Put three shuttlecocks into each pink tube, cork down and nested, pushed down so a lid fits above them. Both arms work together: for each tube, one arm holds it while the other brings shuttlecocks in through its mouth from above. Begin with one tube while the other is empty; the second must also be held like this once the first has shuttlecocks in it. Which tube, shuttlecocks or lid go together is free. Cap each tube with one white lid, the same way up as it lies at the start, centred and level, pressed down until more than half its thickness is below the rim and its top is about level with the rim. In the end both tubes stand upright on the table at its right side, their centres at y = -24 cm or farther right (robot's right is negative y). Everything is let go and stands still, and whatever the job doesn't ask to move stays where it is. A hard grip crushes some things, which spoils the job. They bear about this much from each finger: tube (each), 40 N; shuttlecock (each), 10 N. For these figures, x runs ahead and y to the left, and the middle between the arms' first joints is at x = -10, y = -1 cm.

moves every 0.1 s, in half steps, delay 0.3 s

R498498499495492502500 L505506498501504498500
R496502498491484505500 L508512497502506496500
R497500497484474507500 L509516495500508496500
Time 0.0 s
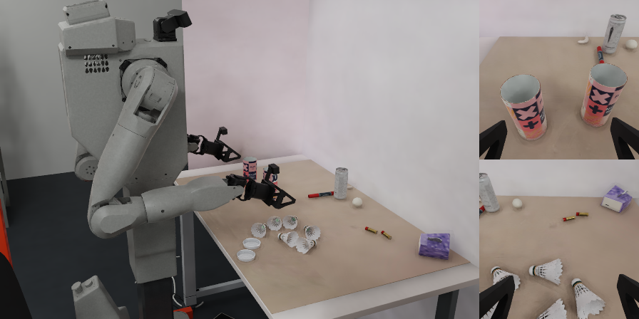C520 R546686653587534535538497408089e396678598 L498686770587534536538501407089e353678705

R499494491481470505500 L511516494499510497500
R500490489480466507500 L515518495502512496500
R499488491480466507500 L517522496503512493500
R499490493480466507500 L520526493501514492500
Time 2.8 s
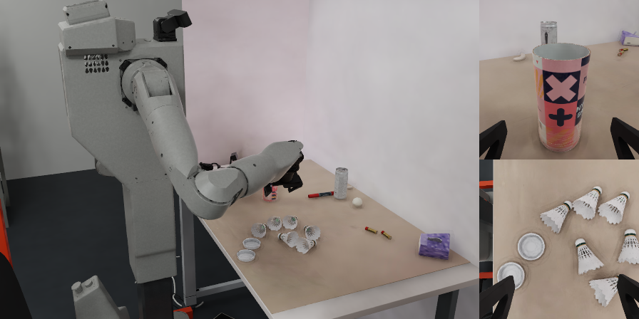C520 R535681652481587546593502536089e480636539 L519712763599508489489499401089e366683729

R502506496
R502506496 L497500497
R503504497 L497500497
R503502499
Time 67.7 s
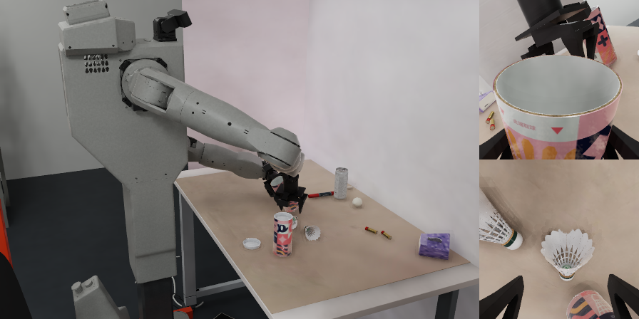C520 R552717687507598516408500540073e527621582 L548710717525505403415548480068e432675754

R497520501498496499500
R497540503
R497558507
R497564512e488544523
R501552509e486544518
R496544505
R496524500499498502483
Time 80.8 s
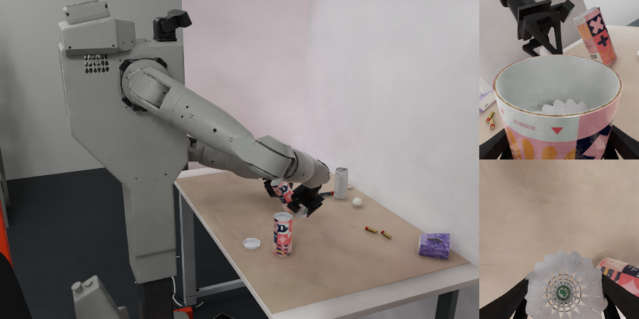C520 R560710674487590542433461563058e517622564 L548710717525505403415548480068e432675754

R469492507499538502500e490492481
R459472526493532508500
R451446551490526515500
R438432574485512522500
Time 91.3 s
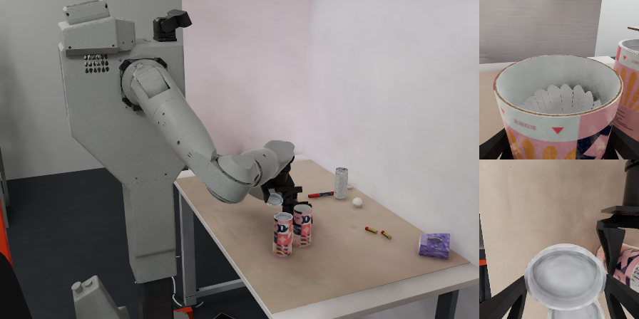C520 R536691657489593535596501527066e493627542 L561714657521506402402500479068e449673725

R557490508506504502500
R566490507504504502500
R550490505504502500500
R539494505
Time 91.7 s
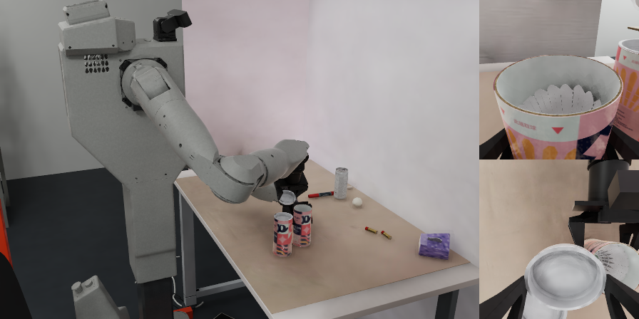C520 R548689657490591539597501523066e495629544 L561714657521506402402500479068e449673725

R532506502
R529508503
R524504505
R514500503
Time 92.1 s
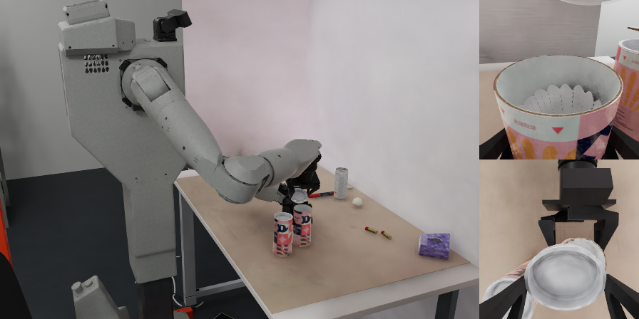C520 R557688658491591541598500521066e498630548 L561714657521506402402500479068e449673725

R506506502
R502512501
R499516502
R500518500
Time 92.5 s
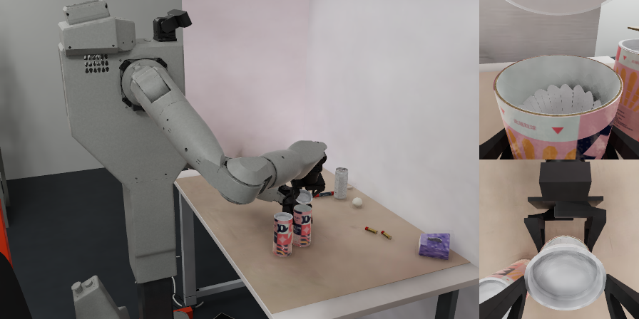C520 R560689658491590542598500521066e499632550 L561714657521506402402500479068e449673725

R500516500
R498514499
R497508501
hold
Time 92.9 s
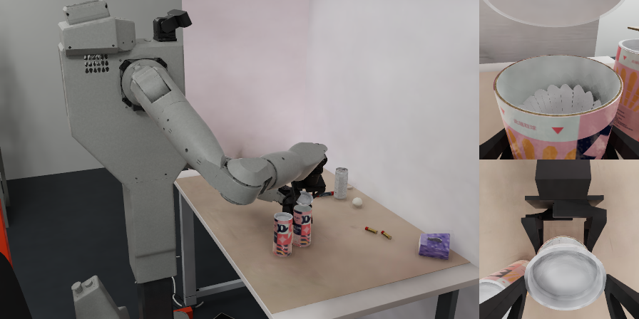C520 R561691658491590542598500522066e499632550 L561714657521506402402500479068e449673725

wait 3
R496512509
R491522518
R491524516
R493524506
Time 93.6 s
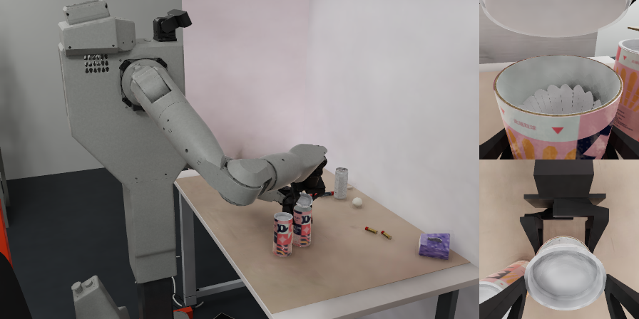C520 R561692659491591542598500521066e499634551 L561714657521506402402500479068e449673725

R502516484
R508508469
R511506474496502500500
R515506480489504500500
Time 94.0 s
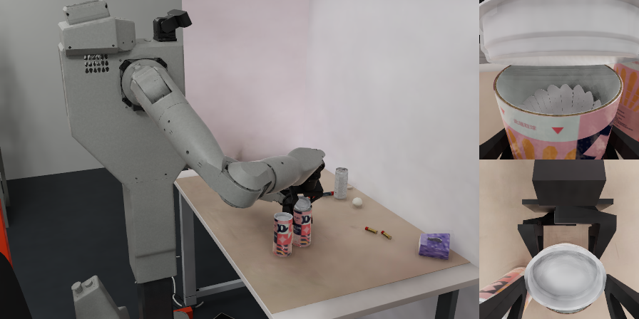C520 R559696661490590542598500522066e499635552 L561714657521506402402500479068e449673725

R503502488480502496500
R489504489473502493500
R500504496471502492500
R510504497472500495500
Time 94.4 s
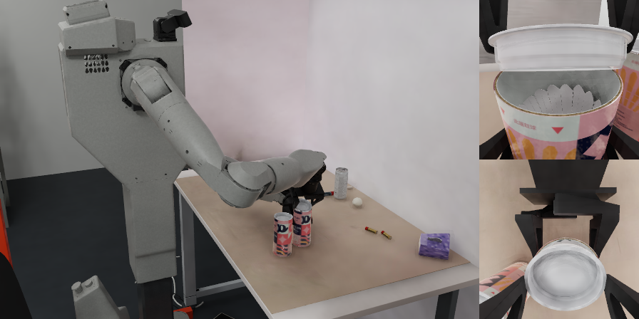C520 R560698659491592537598501522066e500635553 L561714657521507402402500479068e449673725

R513502501482502497500 L504500502
R507500499484504496500 L504500502
R495504496482502497500
R491504494482502497500
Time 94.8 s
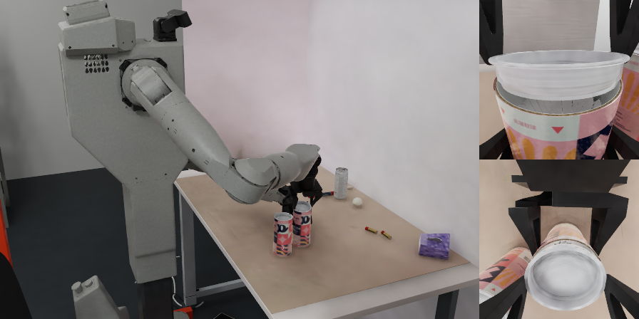C520 R560699659495598521597500523066e504634557 L561714657521506402402500479068e449673725

R497504501482502497500
R500506504478500495500
R502504505482500497500
R506502500492502499500e505510515
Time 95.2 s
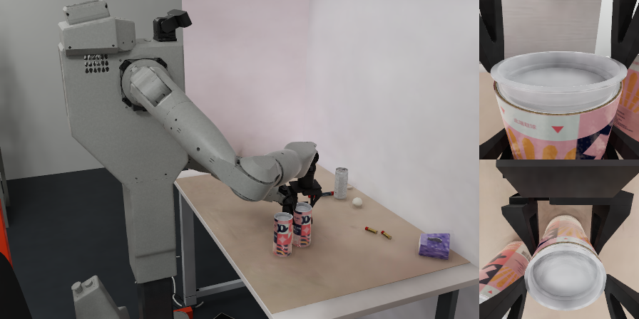C520 R560700659498600509598500522066e507634561 L561714657520506402402501480068e449673725

R503502497e496512505
R498508495
R497506497
R500504496
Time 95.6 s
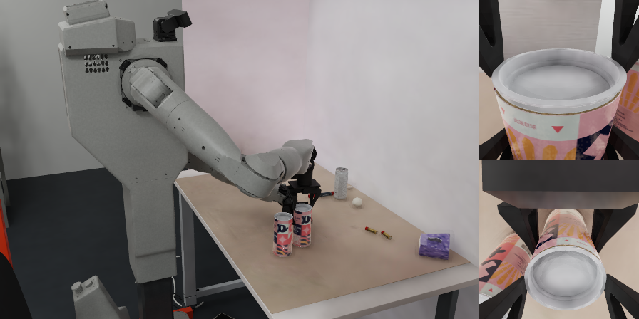C520 R560700659500600501598500522066e510634564 L561714657521506402402500479068e449673725

R500504496
R499504497
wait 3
R500500500500500500514
R500496500500500500510
R497482501499500502506
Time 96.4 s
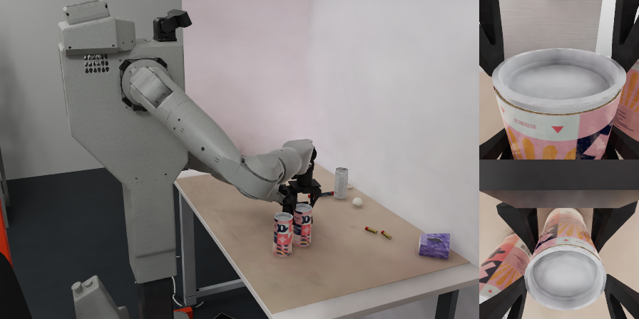C520 R560700659500600501598500521066e510635564 L561714657521506402402500479068e449673725

R499460508
R503464510501498498479
R503476510503498497479 Le501498513
R499496508503498499489 Le502498516
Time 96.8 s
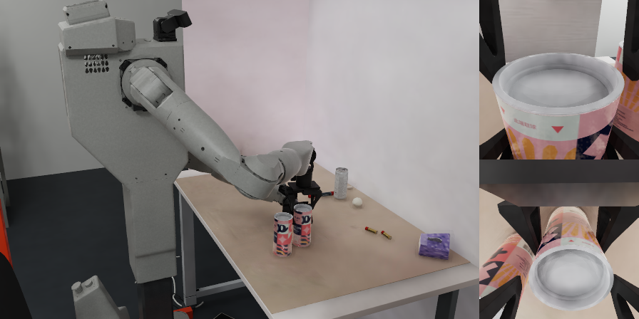C520 R559701659498600499598502521076e510635564 L561714657521506402402500479068e449673725

R491512505 L501500507
R493518506 L500500506
R498516506e490522509
R499512502e489520506 L499500497499500502523
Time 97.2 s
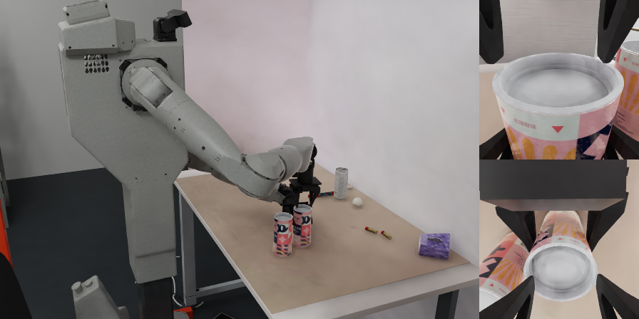C520 R560699659500600500598500521054e510634564 L561714657521506402402500479068e449672726

R497512503 L499498497499500502523
R497488501 L499498497500500500515
R498466499 L498498499e502498516
R503442488500498500536 L496488516e493500532
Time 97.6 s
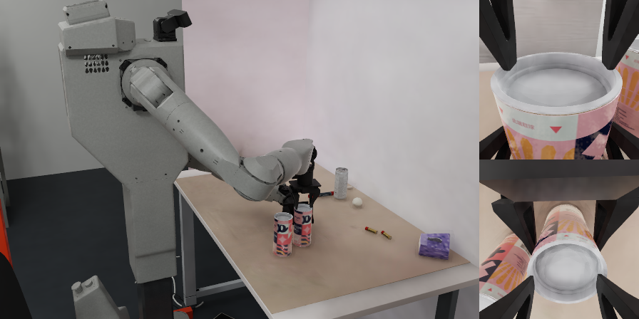C520 R560700659500600501598500520054e509636564 L561714658521506402402500479088e449672727

R508424481502498501536 L496476537
R521416474502500496522 L496470546
R526414467 L486460561
R521414465 L478446575
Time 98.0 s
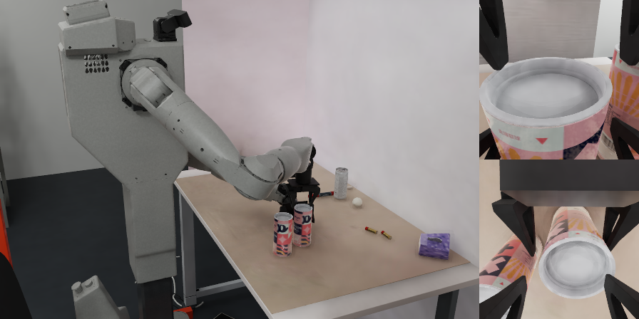C520 R559695657497600499598503521086e509633562 L561712659521506402402500479089e448673731

R513430473 L480458565
R513446479 L486476550
R504468495 L490494520
R498480504e504484495 L489498495
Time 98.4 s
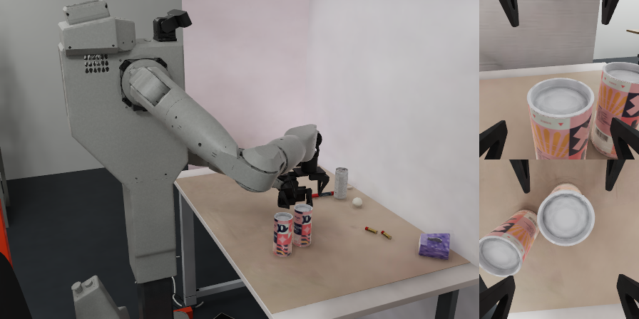C520 R563683651499600499598501520089e510627558 L559702671522506403402501478089e444674740

R495486507e505488498 L494500489
R497486507 L495502491
R502482505 L495502491
R502484505 L495502491
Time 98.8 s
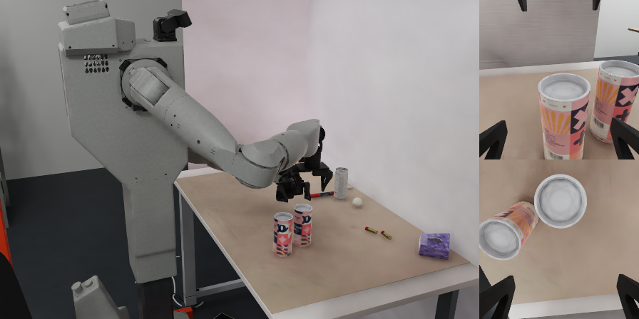C520 R563680649498600499598502520089e510623555 L559700677522507403403501478089e441674745

R500488504 L496502494
R499494502
hold
hold
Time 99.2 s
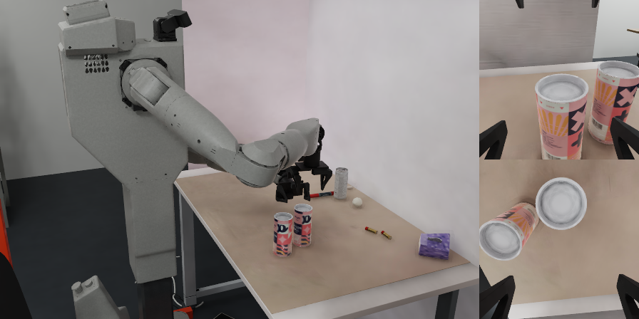C520 R564678649499600500598501520089e511623555 L558700676522507403402501478089e441674745

hold
hold
hold
hold
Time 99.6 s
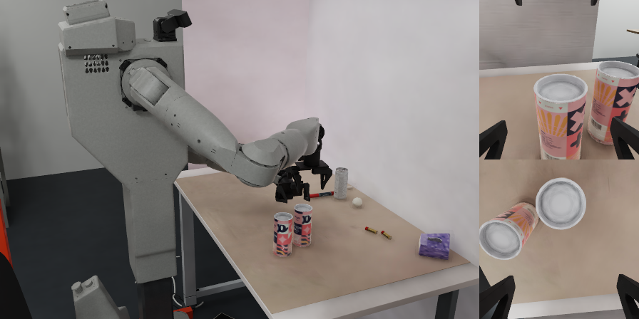C520 R564678649500600500598500521089e511622555 L558701676522507403402501478089e441674745

hold
hold
hold
hold
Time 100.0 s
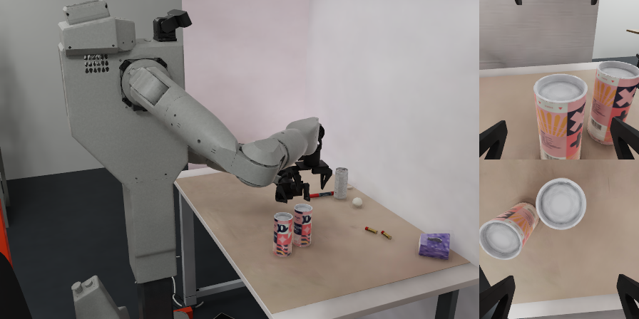C520 R564678649500600500598500521089e511622555 L558701676522507403402501478089e441674745

hold
hold
hold
hold
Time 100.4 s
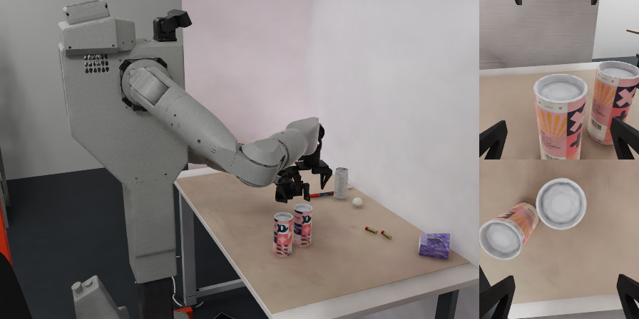C520 R564678649500600500598500521089e511622555 L558701676522507403402501478089e441674745

done
